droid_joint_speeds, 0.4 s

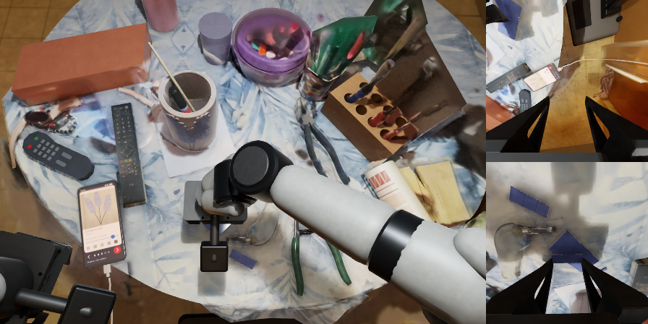R joints -49 -7 -74 -45 -55 -35 -56, 433 83 34, 1 0 -100, 2 100 0, 48. L joints -62 87 -82 -125 -12 15 -58, 308 287 193, -1 0 -100, -96 26 1, 60. Camera 308 68 638, 34 -6 -94, -3 -100 5

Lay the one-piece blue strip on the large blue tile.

[0.06, -0.06, 0.03, 0.11, -0.10, -0.02, 0.06, 0.52, 0.00, 0.00, 0.00, 0.00, 0.00, 0.00, 0.00, 0.33]
